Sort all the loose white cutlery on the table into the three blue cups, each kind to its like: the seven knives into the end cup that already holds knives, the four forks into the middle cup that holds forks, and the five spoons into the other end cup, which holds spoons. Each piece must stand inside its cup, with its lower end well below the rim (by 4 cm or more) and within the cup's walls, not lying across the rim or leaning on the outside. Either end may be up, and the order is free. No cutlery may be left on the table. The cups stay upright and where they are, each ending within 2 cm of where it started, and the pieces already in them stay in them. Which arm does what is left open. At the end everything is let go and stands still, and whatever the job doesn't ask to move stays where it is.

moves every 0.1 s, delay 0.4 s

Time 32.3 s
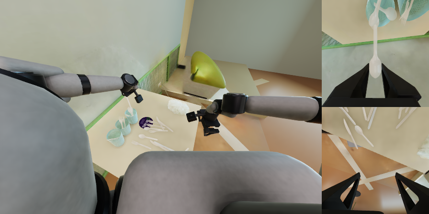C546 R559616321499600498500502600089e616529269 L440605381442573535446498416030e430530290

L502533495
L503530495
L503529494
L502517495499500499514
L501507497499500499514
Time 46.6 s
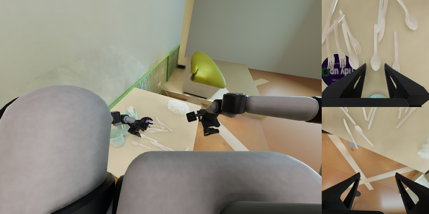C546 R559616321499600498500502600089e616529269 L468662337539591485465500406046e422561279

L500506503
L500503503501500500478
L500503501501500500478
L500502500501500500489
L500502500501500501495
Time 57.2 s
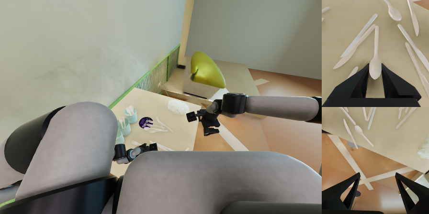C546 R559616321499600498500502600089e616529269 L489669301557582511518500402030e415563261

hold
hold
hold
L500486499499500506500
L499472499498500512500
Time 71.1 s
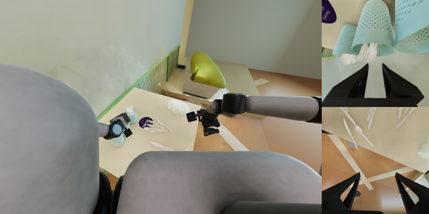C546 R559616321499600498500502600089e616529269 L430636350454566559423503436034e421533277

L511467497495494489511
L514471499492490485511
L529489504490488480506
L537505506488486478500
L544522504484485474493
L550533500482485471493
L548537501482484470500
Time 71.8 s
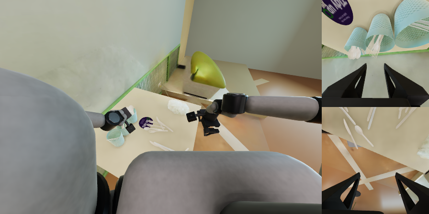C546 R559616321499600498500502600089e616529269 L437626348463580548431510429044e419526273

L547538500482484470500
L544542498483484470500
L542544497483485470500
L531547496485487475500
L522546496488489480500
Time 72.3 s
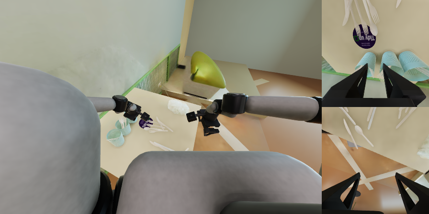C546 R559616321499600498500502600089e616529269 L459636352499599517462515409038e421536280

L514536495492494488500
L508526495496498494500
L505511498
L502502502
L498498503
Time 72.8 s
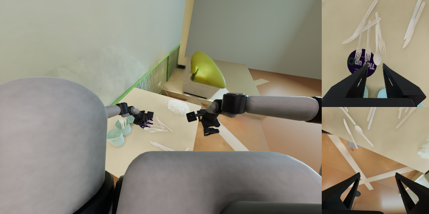C546 R559616321499600498500502600089e616529269 L474657352538592498489503401038e426557286

L499499502
L499499502
L499499502
hold
hold
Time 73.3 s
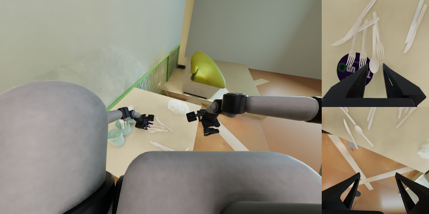C546 R559616321499600498500502600089e616529269 L476663351542590496490500400038e429563286

hold
L499510501
L499521502500501500500
L501520501
L505517495
L503509498
L501506500
L499503500500500500487
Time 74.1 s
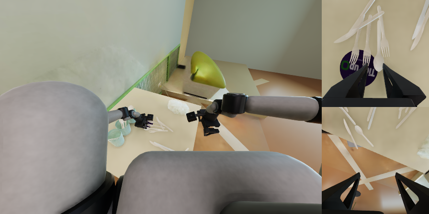C546 R559616321499600498500502600089e616529269 L474665354542591498489502401038e430564287

L501501500500500500487
L501501499500500500493
L500501499500500500495
L500501499500500500495
L500501499500500500495
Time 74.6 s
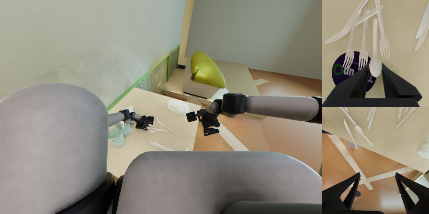C546 R559616321499600498500502600089e616529269 L475670353542591496489501401031e433568288

L500501499500500500505
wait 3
L499487500500500506500
L499474499501500512500
L496452504505504519500
L489435513510507524500
L480427523514512524500
L475430524514516523500
L467436523513516524500
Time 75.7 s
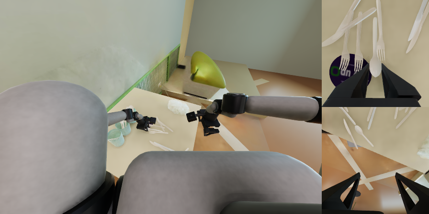C546 R559616321499600498500502600089e616529269 L477668349534594494487498401030e431564288

L467438523513516523500
L467443526513516521500
L465448527512515521500
L460455528511515521500
L457459531511515521500
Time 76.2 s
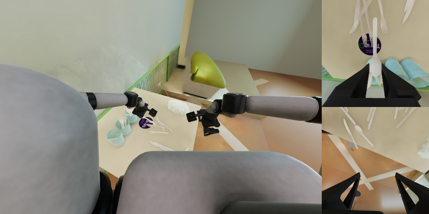C546 R559616321499600498500502600089e616529269 L467633358491599514460510409030e427538288

L456466530511513519500
L460473527509511516500
L473483520506508510500
L481488514504504506500
L491494507502502502500
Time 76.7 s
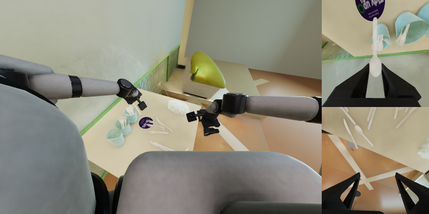C546 R559616321499600498500502600089e616529269 L449611373465584540432507427030e427524285

L496496503
L500497501
L500497501
L499497501
L499497501
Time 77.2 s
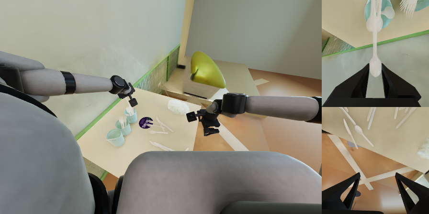C546 R559616321499600498500502600089e616529269 L438605380458576550425503434030e427521284

L499498501
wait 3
L498511502502503505500
L498522504504505509500
L503535500504505507500
L511545494502504504500
L509540493500502502500
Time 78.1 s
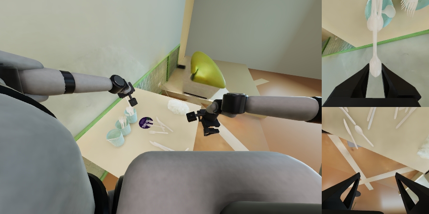C546 R559616321499600498500502600089e616529269 L438604381458574552424503435030e427522284

L509532494
L508527496
L508526496
L507524496
L507525494
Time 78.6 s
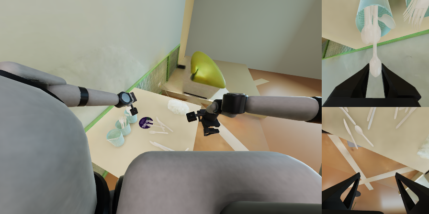C546 R559616321499600498500502600089e616529269 L438620380454568557421498439030e429530288

L505514498500500500514
L505505500501501500514
L504501501501501500509
L503500501
L502500501
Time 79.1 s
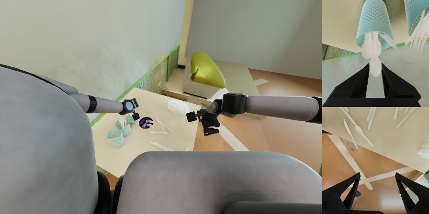C546 R559616321499600498500502600089e616529269 L439631378454568557421498439030e431537290

L503500501
L503500501
L502500501
hold
hold
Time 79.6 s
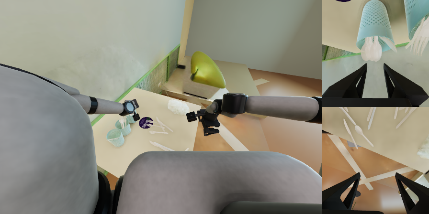C546 R559616321499600498500502600089e616529269 L440632377454568558421498439042e431538290

hold
L503487498499499498500
L505474495498497496500
L509468490494493490494
L508470485491490485494
L517486479490488481500
L523502474488487479500
L531519469485486476500
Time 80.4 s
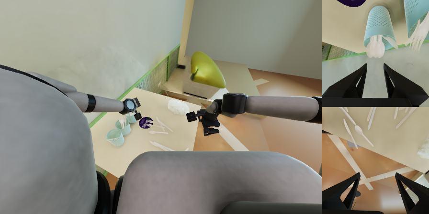C546 R559616321499600498500502600089e616529269 L444627376458572556421501439041e430535289

L535529464483484473500
L537533464482484471500
L536533467483484470500
L533536469484484471500
L532539469484485471500
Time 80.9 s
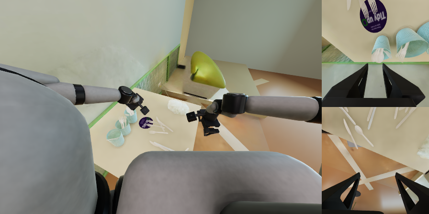C546 R559616321499600498500502600089e616529269 L457624366480592533440515421036e426530285

L528543471483485471500
L526545473483484471500
L520545480486487476500
L518544484489490480500
L511533491493494489500
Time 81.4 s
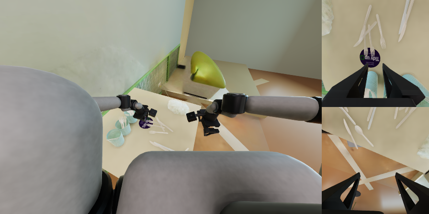C546 R559616321499600498500502600089e616529269 L475638352522597508469515406036e423542284

L507524494497498495500
L505510498
L503500503
L499498502
hold
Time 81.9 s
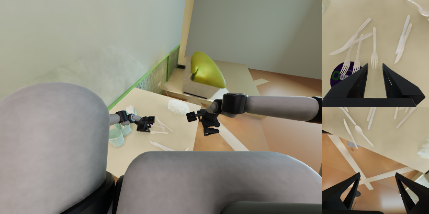C546 R559616321499600498500502600089e616529269 L482660344555583496493500400036e425561283

hold
hold
hold
hold
hold
L496510503
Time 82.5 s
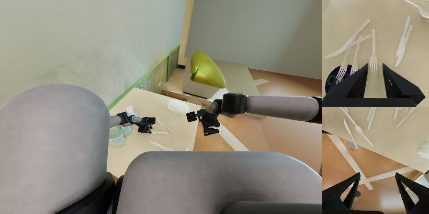C546 R559616321499600498500502600089e616529269 L485662343557582496493500400036e427564283

L494520506
L497520503
L506517493498502499500
L507511493
L504507498
L501504498499500500477
L502503497499500500477
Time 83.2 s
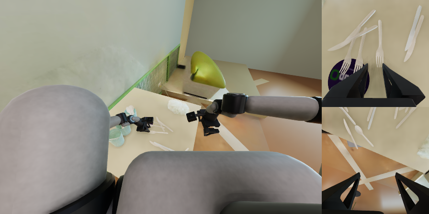C546 R559616321499600498500502600089e616529269 L481667347557582498494502400036e429567284

L503502496499500500489
L503502496499501500495
L502502497499500500495
L502502497499500500495
L502502497499500500505
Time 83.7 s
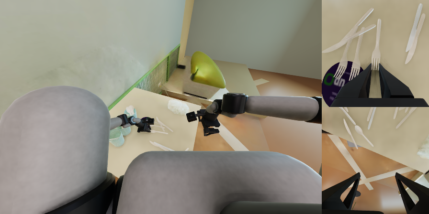C546 R559616321499600498500502600089e616529269 L482669347557582498493502400018e431569284

L502502497
L501502498
L501501498
L501501498
L500501498
L500501498
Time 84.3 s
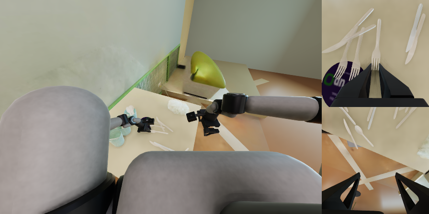C546 R559616321499600498500502600089e616529269 L482669347557582498493502400018e430569284

L500501499
L500501499
L499488499500500505500
L499474499500500510500
L494453504504503517500
L485435516509504523500
L477425524515508522500
L468427521516512520500
L458435514514512521500
L456438511513512521500
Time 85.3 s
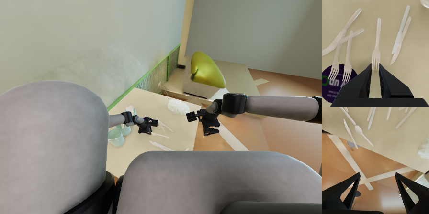C546 R559616321499600498500502600089e616529269 L483660340541591492489496401018e426559284

L458442512512512519500
L457445514512512518500
L453450513512512518500
L450454511512512518500
L444459512512512518500
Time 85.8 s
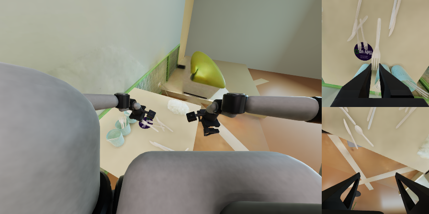C546 R559616321499600498500502600089e616529269 L468629345507599508467510406018e421532279

L440462511512513519500
L445469510510511516500
L451474510509509513500
L465481509507506509500
L476487505505504505500
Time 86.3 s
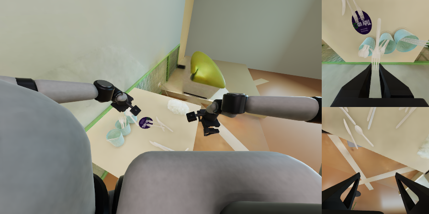C546 R559616321499600498500502600089e616529269 L444609350479594528443512419018e419516267

L489491505503503502500
L495493504
L499494504
L500494504
L500494504
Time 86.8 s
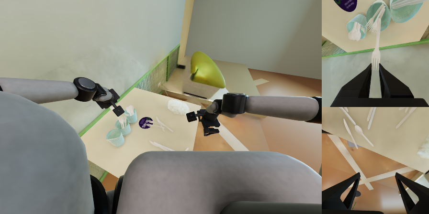C546 R559616321499600498500502600089e616529269 L426601352468586540432508427018e418512259

L499495503
L499497502
L499498501
hold
hold
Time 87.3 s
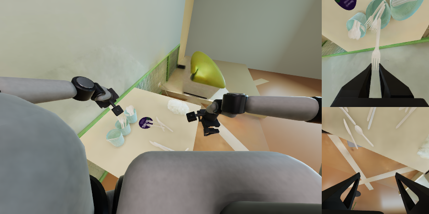C546 R559616321499600498500502600089e616529269 L425600353468585541431508428018e418511258

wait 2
L503512502503502505500
L505523504505505509500
L512540498503505507500
L516550492501504503500
L512544491
L509536492
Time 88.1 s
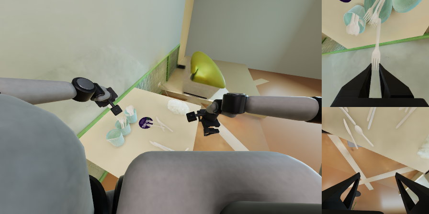C546 R559616321499600498500502600089e616529269 L423600355463581546430508429018e418512259

L506530494
L507530493
L507528493
L507526492
L505514497499500500514
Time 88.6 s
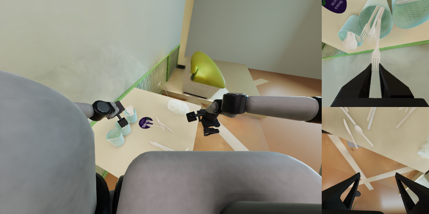C546 R559616321499600498500502600089e616529269 L427619352461578549427506432018e418521267

L504506499499500500514
L502503499500500500509
L501503499
L501502499
L501503498
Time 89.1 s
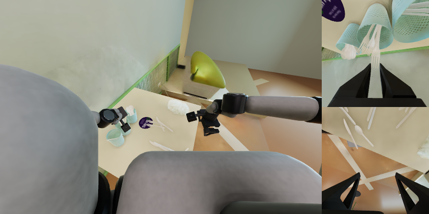C546 R559616321499600498500502600089e616529269 L429628350461578549426506433026e418526270

L501502499
L501502499
hold
hold
hold
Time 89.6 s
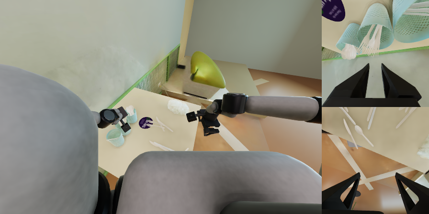C546 R559616321499600498500502600089e616529269 L429628350461578549426506433030e418526270

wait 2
L502487498
L504474496499500499500
L512466496498499498500
L515464498498498498500
L530479500496499497500
L538492502496499497500
L554504505495499496500
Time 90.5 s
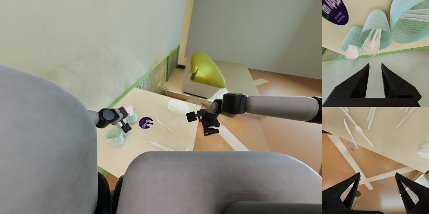C546 R559616321499600498500502600089e616529269 L431626348463579548425506434030e418524269

L567512505494499494500
L572517506493500493500
L572519503493500493500
L568522503493499494500
L567524503493499494500
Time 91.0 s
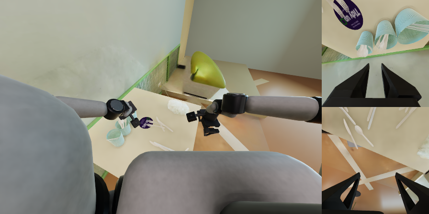C546 R559616321499600498500502600089e616529269 L449618349464584542428504430030e421523273

L567527502492499494500
L567529501492499494500
L565533500493499494500
L563535499493499494500
L557536497492499494500
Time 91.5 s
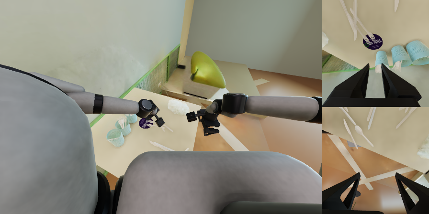C546 R559616321499600498500502600089e616529269 L483629351473591532430504429030e432538291

L552535498493499494500
L539538497494499495500
L528540497495500496500
L516531498497500497500
L508521500
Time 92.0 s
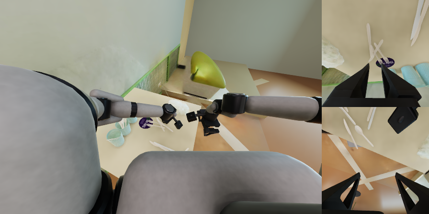C546 R559616321499600498500502600089e616529269 L511646353481596521432502427030e451557302

L506509502
L504501503
L503498503
L502498503
L502498503
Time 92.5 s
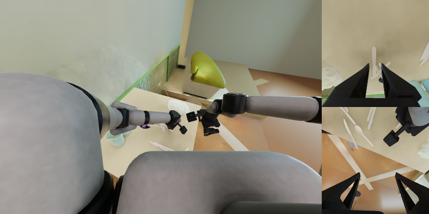C546 R559616321499600498500502600089e616529269 L520662351483598514433499426030e462568302

L502498503
L502498502
L501499501
hold
L503509498
L505519495500501500500
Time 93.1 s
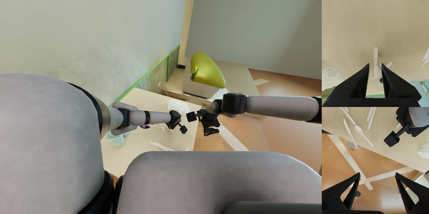C546 R559616321499600498500502600089e616529269 L520662351484598514433500426030e463569302

L504521493
L503516494
L501509498
L501506499
L501504499500500500478
L500502499500500500478
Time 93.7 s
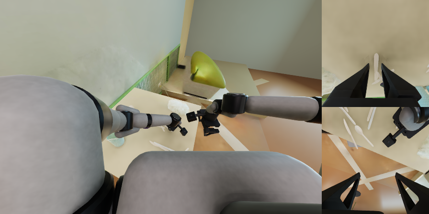C546 R559616321499600498500502600089e616529269 L522668351485598515432500426030e465571301

L501501499500500500490
hold
hold
hold
hold
